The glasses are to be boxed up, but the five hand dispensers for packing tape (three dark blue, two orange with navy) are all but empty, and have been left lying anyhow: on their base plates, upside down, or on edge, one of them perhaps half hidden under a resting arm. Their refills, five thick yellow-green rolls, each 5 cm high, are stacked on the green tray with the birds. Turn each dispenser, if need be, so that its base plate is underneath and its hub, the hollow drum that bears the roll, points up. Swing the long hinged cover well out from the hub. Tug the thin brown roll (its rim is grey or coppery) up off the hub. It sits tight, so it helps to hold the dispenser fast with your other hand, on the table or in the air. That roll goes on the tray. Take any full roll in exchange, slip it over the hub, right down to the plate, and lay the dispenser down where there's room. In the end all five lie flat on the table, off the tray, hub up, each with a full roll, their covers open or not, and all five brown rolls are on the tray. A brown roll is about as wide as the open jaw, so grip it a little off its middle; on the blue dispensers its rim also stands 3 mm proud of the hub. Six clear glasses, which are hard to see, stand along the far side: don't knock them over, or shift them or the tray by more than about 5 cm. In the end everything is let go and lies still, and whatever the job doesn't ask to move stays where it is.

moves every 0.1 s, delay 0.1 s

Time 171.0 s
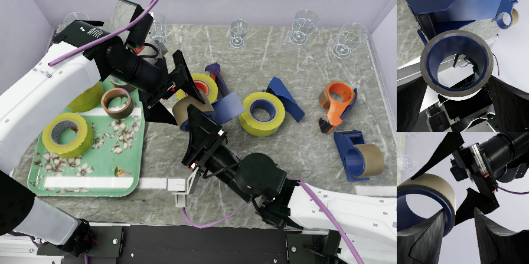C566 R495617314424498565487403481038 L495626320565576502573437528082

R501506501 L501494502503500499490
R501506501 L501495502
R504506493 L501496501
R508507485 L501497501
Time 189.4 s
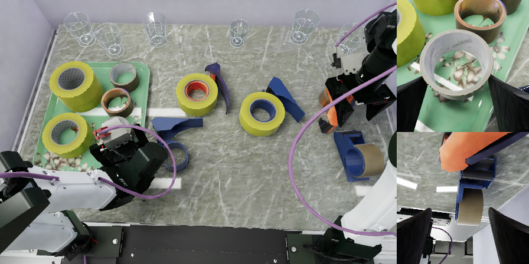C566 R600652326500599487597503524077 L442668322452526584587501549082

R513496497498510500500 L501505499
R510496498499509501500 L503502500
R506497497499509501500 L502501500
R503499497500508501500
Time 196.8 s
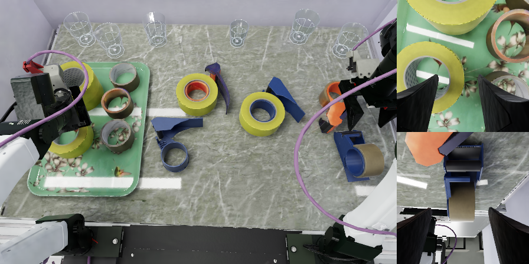C566 R606653323500599484599502511077 L416655332483572567597499525054

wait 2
L499507503502499501500
L498513507505500501500
L498523505504500501500
L499533500
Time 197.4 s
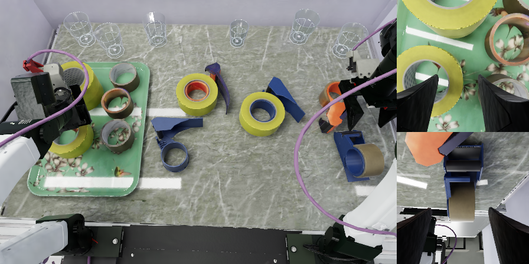C566 R606653323500599484599502511077 L416656334484570569597498525054

L500536493498499500500
L500534490497499500500
L500523493
L500515494
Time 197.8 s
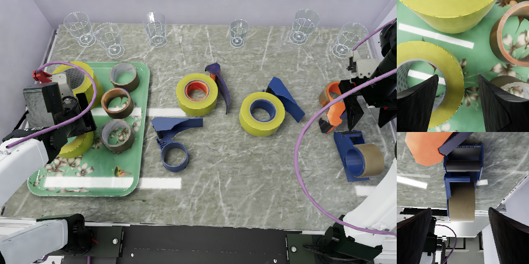C566 R606653323500599484599502511077 L416665333484572567597499525054

L500509496
L500507495
L500508494
L500509493
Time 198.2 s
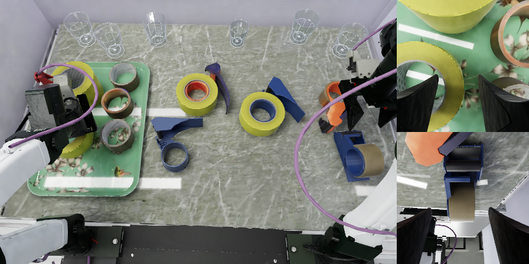C566 R606653323500599484599502511077 L416666333484571568597499525054

L500508493498500500460
L500504496499500500460
L500501499500500500467
L501500500500500499484
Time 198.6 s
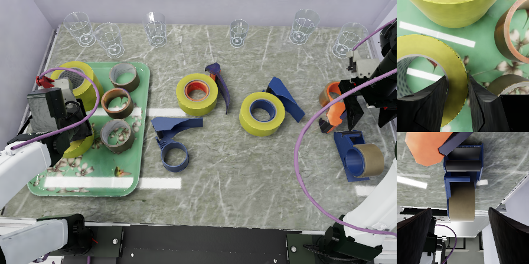C566 R606653323500599484599502511077 L415668331483572567597500525027

L501500500500500499484
L501500500500500499484
L501490500
L501481500
L501471500
L500461501
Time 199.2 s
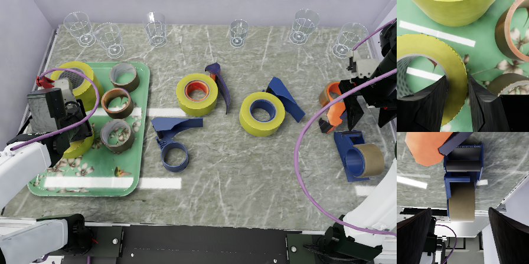C566 R606653323500599484599502511077 L416668330483573566597500525027

L499462506
L496465511506500502490
L495470513507500503490
L495474513507500503490
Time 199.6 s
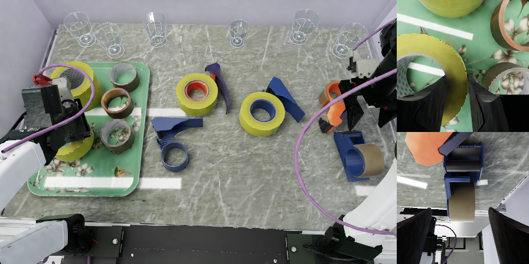C566 R606653323500599484599502511077 L417665328486577563597498525027

L494474514507499503490
L494473516508499503490
L501465515509500503490
L509462510508501503490
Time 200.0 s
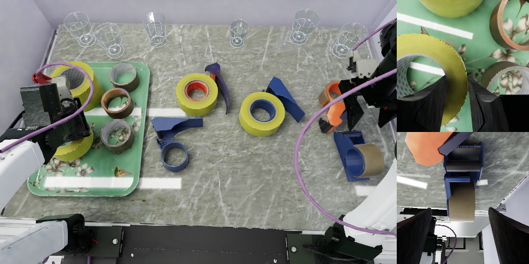C566 R606653323500599484599502511077 L417662329486576563597498524027

L522467501505502502490
L532477493502503501490
L537486488500503500490
L536490486499501499490
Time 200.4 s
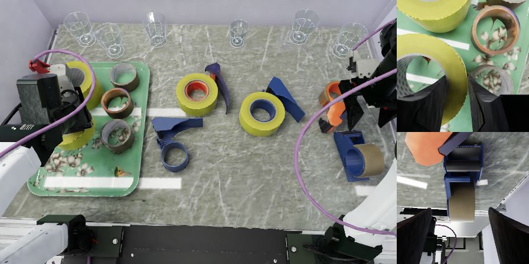C566 R606653323500599484599502511077 L424651330489570570598497519027

L535491487499499500490
L534489490500498500490
L534490491501498500490
L533492491502497501490
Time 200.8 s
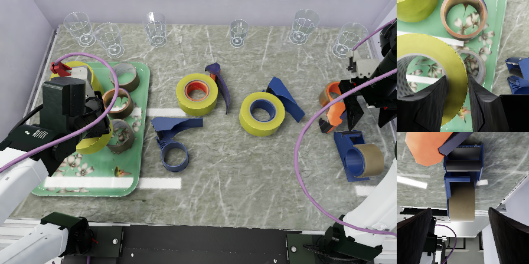C566 R606653323500599484599502511077 L438648326495571570599495512027

L533494490502497501490
L533494490502497501490
L532495492502496501490
L531496493502496502490
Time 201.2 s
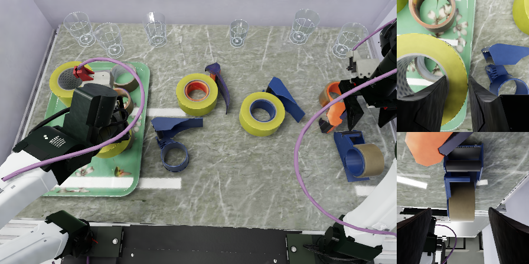C566 R606653323500599484599502511077 L452646322500570571599493507027

L531499494502496502490
L531501493501496503490
L531501493502496503490
L531500494502496503490
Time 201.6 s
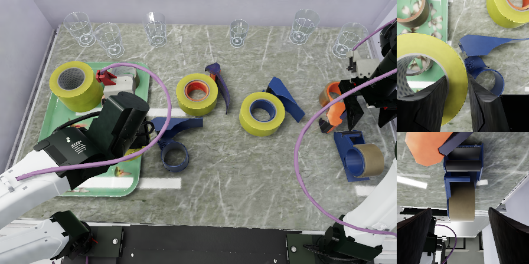C566 R606653323500599484599502511077 L465644318504569572600491503027

L531501494503497503490
L530502494503497504490
L529502494503497504490
L526503495503496505490
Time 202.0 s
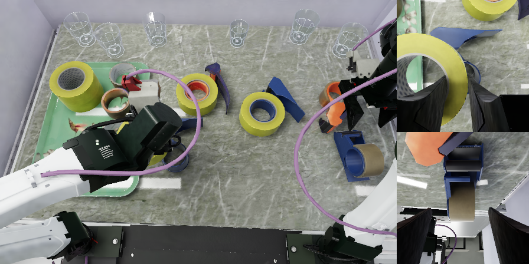C566 R606653323500599484599502511077 L479643314509568573599488499027

L518503497503496505490
L512504499503495505490
L506505499503495506490
L505505500503496506490
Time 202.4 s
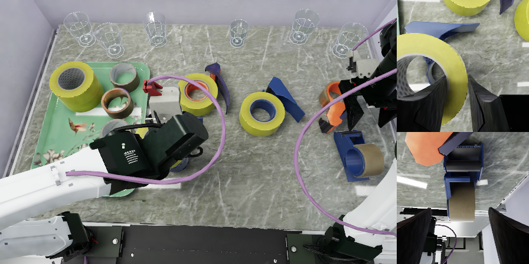C566 R606653323500599484599502511077 L488643312511568573599487497027

L504505500503497507490
L501505500503497506490
L499506501504496507490
L497508501504496507490
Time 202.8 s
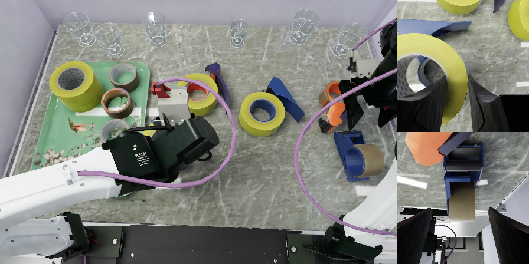C566 R606653323500599484599502511077 L492643311512567573599486497027

L498509501504496507490
L499509501503497506490
L497507502503497506490
L496505504504497505490
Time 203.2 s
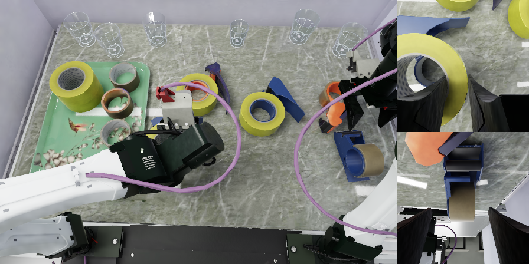C566 R606653323500599484599502511077 L494645310511567573599487497027

L495504505504497505490
L495504505504497505490
L494504504504497506490
L494504504504496506490
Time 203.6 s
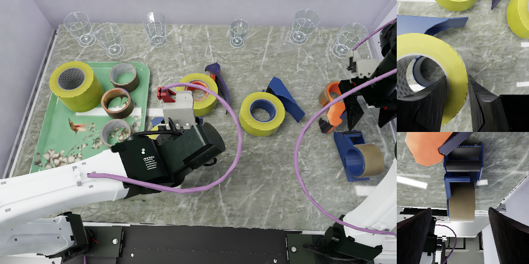C566 R606653323500599484599502511077 L494645310511567573599487497027

L494504504503497506490
L494503503502497504490
L495500502502498503490
L496498501
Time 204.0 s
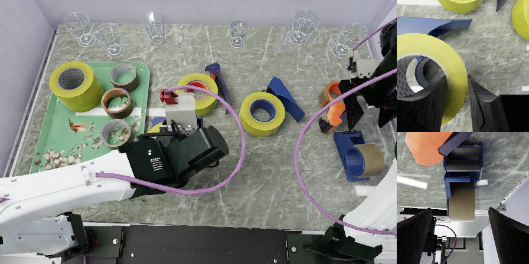C566 R606653323500599484599502511077 L494646311507566575600491498027

L497499500
L498500499
L499501498
hold
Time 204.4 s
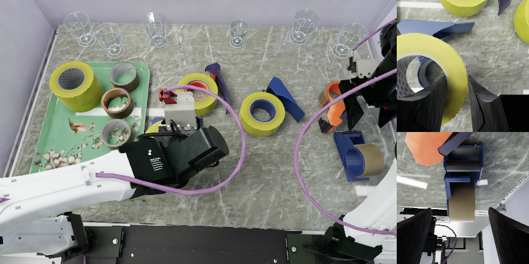C566 R606653323500599484599502511077 L493646311506565576600492499027

hold
hold
hold
hold
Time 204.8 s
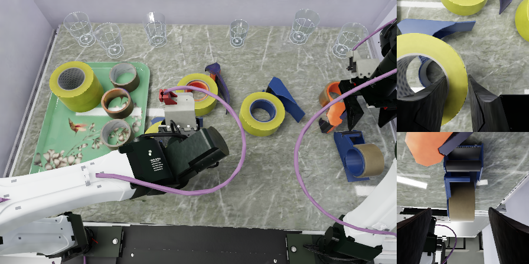C566 R606653323500599484599502511077 L493646311505565576600493499027

L501501498499500499490
L501502497498500499490
L502504495
L502505494497501499490
L502507495497501499490
L501510496
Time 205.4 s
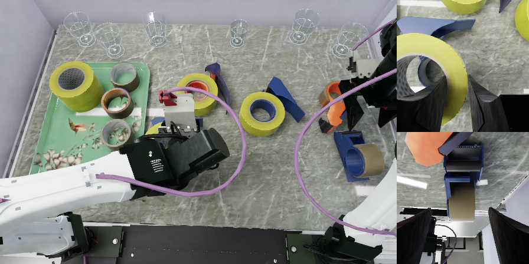C566 R606653323500599484599502511077 L493646310505565576600492500027

L501511496
L501514496
L501516497
L501517496
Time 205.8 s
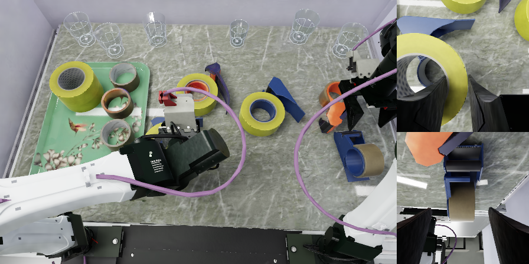C566 R606653323500599484599502511077 L493646310506565576600491500027

L500519496497501500490
L499522496497501501490
L498522495497501501490
L497524495497501501490
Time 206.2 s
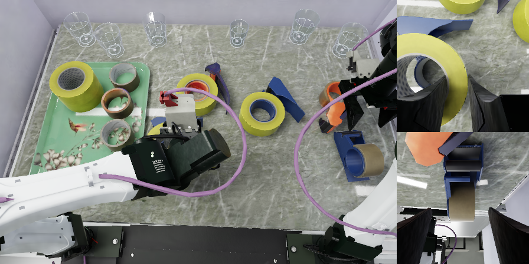C566 R606653323500599484599502511077 L494647310506565576600491500027

L497524495497501501490
L498521495497502501490
L498521496497502501490
L498522496497502501490
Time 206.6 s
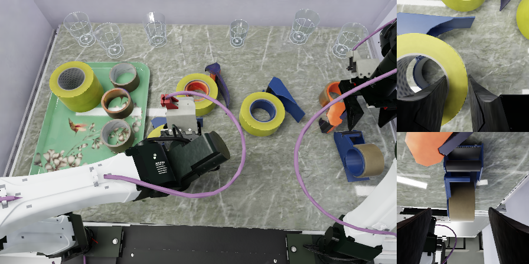C566 R606653323500599484599502511077 L494650310506565576600491500027

L498522495497502501490
L498522497496501502490
L499521499496501502490
L499519500496501502490
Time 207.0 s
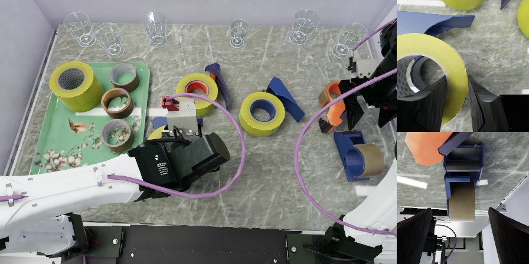C566 R606653323500599484599502511077 L494652310506565576600491500027

L501518500496501502490
L502517501496502501490
L502515501496502501490
L502515501496502501490
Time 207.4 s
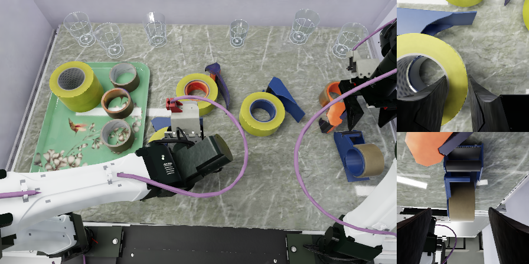C566 R606653323500599484599502511077 L494655311504566575600494500027

L502515500495502501490
L501514500495502501490
L501515500495502502490
L502514501495502502490
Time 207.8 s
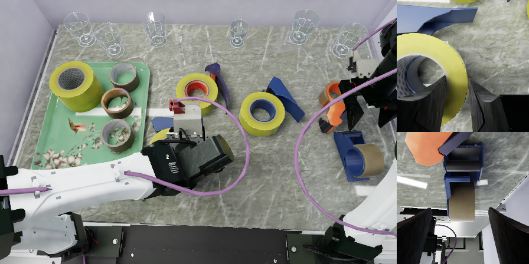C566 R606653323500599484599502511077 L495658311503567574600495501027

L503513501495502501490
L503513501494502501490
L503512501494502501490
L503511501495502501490
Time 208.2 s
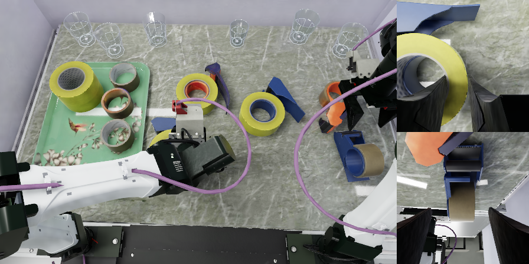C566 R606653323500599484599502511077 L495661311501569572600498501027

L501509500495502501490
L500507499496502500490
L500505499496502500490
L500505499497502500490
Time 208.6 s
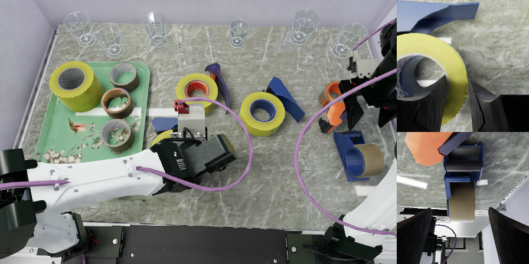C566 R606653323500599484599502511077 L495662311500570572600498501027

L500505499497502500490
L500504499497502500490
L500504499
L500503499
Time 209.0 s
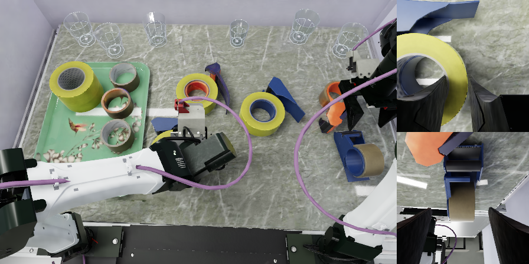C566 R606653323500599484599502511077 L495662311501571570600498500027

L500502499
L500502499
hold
hold
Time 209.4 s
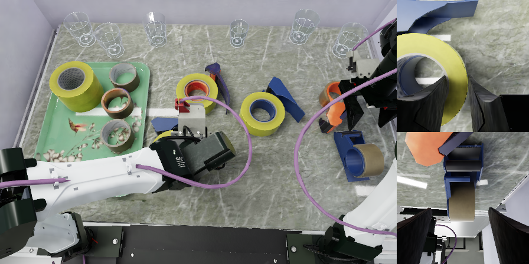C566 R606653323500599484599502511077 L495663311502572569600498499027

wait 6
R503508497502500499500 L499501500500499500520
R505515494504499499500 L499501500500499500520
R505520486504499499500 L499492499501502503518
R507517482505499499500 L498483499501505506500
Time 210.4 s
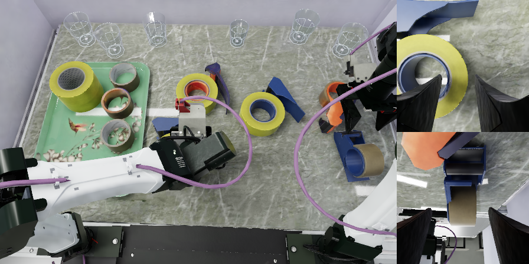C566 R606658321499598481599503512077 L496662311502572570600498499045

R509511483507500498500 L497477498503510512500
R510509484507500498500 L498473499505515516500
R508508484505501499500 L496472497506518519500
R506508483502501499500 L496472494506520521500
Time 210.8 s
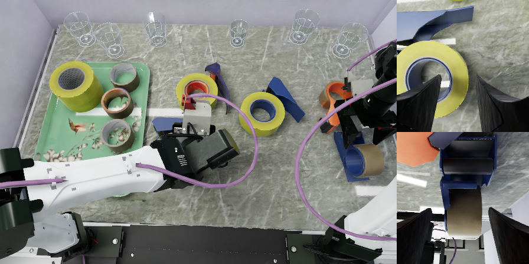C566 R606663313499598482599503512077 L496659312502570572599506491046

R505504490 L496471493507521522500
R504500495 L496471494507521522500
R505496500504500498500 L496471493507521522540
R505495500504500498500 L495472493507521522540
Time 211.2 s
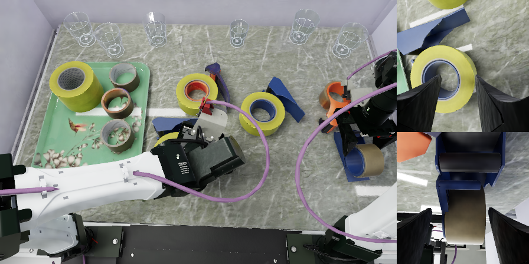C566 R606666310498598481599504511077 L496654310504566575593525473051

R504495499503500499500 L496471493508521522530
R504495499 L497471492508521522500
R504496499502500499460 L497471492508520522500
R503498499501500499460 L497472491508520522500
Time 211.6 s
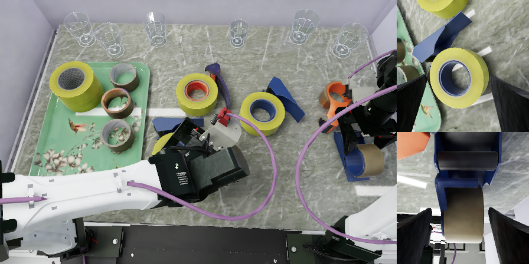C566 R607665310499599483599503511072 L497649308508562578579544457086

R501499499500500499467 L497472491508520521500
R500501499499500500483 L497471491508520521500
R502495493499500500483 L497472491508520521500
R503489487499500500483 L496474491507520522500
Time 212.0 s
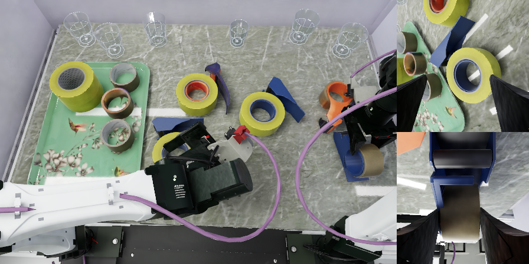C566 R607664310500599484599502511051 L497643305513557581559561447086

R503475483 L496475491507521522500
R502462483 L496476490507521522500
R489456485498502501490 L496476490507521522500
R479455488497504502490 L495478489507520523500
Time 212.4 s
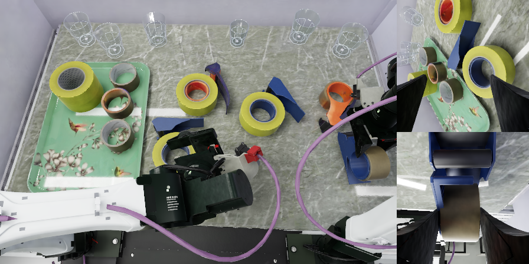C566 R608659307500599485599502511051 L498637303519554582536573443086

R467461493496509504490 L494481490507520524500
R456468495495513506490 L494482490507520524500
R448474497493517508490 L494481490507521524500
R444477497493520510490 L494481489507521523500
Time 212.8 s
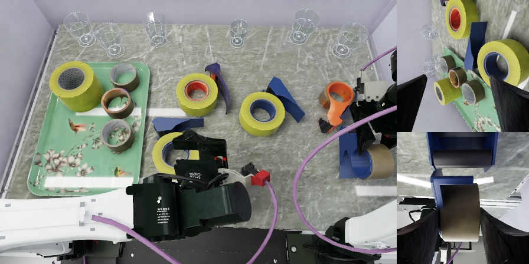C566 R602650305498599484600503505051 L499631300525553581510582444086

R444477498493522510490 L494482489507521524500
R443479499493523510490 L494484488507521524500
R442479500493523510490 L495486488507521525500
R442479500492523511490 L495487488507521525500
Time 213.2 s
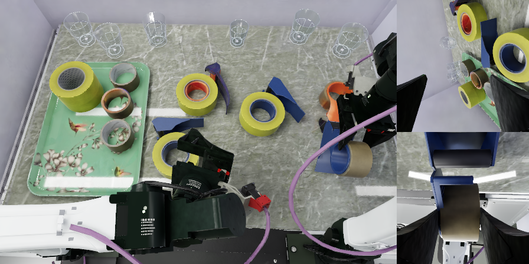C566 R588646306488598481599510489051 L499625297531551580485586451086

R442478500492523511490 L495487489506521525500
R442478500492523511490 L495487489506521524500
R441478501492523511490 L497486488506522524500
R440477501492523511490 L499486487505523524500
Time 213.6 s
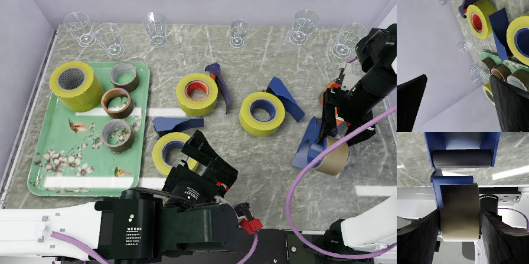C566 R574642307478596481594516471051 L499621295535551579460584463086

R440476501492523511490 L500485487504523524500
R440475502493524512490 L501484487504523523500
R441473502493524512490 L503487494503521520500
R441472503494524512490 L503491500502520518500
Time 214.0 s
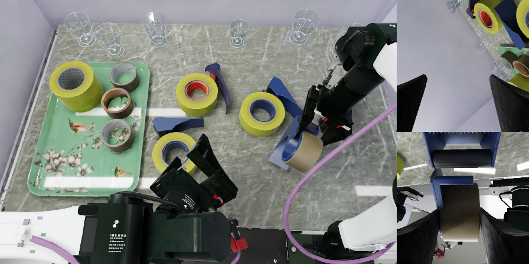C566 R560639307468593480586519454051 L499617292538553575437575479086

R440473505495523512490 L502497502501514513500
R439474506495523513490 L502499500499510508500
R439474507495523513490 L502500498498506504500
R440474507494523514490 L502501497497505502500
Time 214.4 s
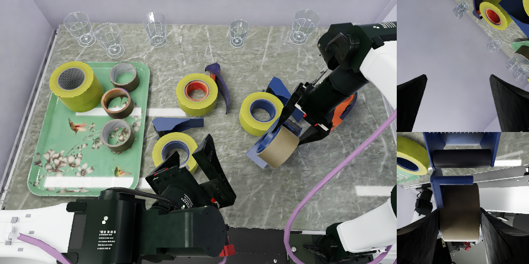C566 R546635308459590483575522438051 L499615293541555573427567490086

R440475506494523514490 L501500497497503501500
R440476505493523514490 L500500497497503500500
R441477504492523514490 L499499498498502500500
R444478504493521514490 L499499499
